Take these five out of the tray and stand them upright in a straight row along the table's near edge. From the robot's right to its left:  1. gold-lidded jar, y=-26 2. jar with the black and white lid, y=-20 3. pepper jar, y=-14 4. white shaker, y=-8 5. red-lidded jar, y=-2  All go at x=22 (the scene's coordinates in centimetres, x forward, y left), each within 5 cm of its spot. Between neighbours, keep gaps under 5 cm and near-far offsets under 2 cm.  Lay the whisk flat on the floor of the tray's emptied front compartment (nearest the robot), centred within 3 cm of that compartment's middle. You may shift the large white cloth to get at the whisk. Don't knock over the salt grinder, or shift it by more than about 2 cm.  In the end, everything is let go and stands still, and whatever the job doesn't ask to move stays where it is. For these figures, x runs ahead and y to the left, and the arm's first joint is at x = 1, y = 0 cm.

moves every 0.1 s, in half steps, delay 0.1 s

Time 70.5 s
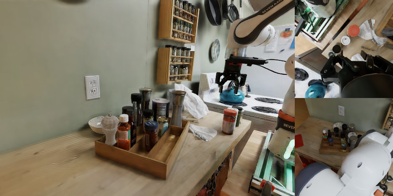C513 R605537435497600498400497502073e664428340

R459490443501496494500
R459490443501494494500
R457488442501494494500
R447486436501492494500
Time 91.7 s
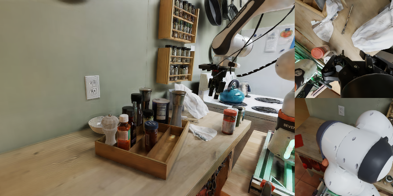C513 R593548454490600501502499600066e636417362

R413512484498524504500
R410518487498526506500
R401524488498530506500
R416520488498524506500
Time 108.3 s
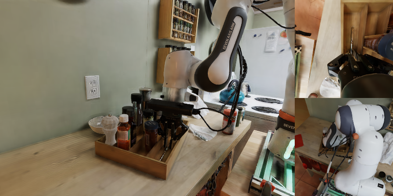C513 R523578375495599490411500545018e603426389

R506388502
R514360502501498498513
R521340502503496497513
R526340500505496498530
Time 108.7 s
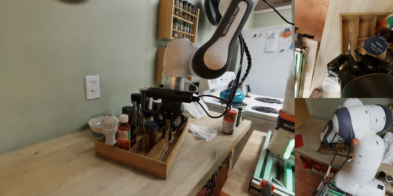C513 R521561374494599488411500546030e614421380

R533348494505494498521
R535376493503494497529
R534402491502494496522
R530438491499496497512
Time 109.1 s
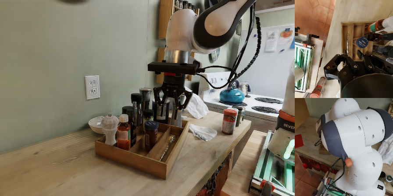C513 R523545375493599491411498546056e626418371

R524464491497496497500
R521482492495496496500
R521492492495496496500
R519494491495496496500
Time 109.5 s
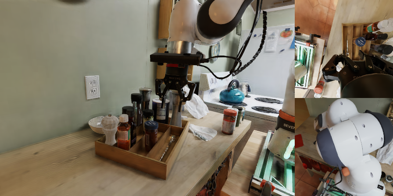C513 R523541374493599492411498546059e630417367

R519494491495496496500
R519494491495496496500
R519494491495496496500
R519494491495496496500
R516492494497496497500
R512492498
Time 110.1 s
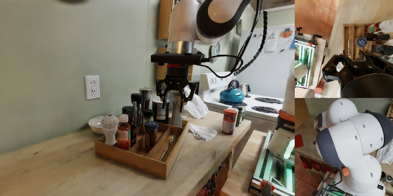C513 R525541373495599489411500545059e631417367

R508492501
R506496502
R506498502
R503498503
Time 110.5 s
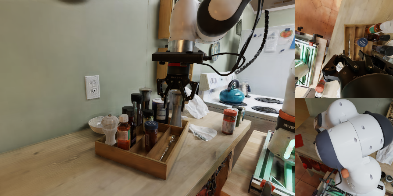C513 R525541373495599489410500544059e631417366

R503500503
R503500503
R503500503
R503500503
R503500503
R503500503
R503500503
R503498503
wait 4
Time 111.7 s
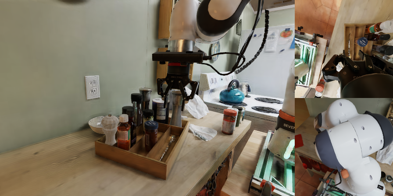C513 R526540373495599490410500544059e632417366

hold
hold
hold
hold
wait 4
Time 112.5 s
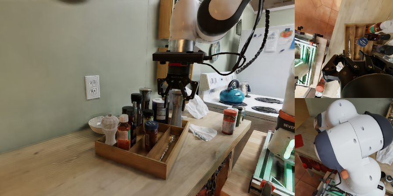C513 R526540373495599490410500544059e632417365

hold
hold
hold
hold
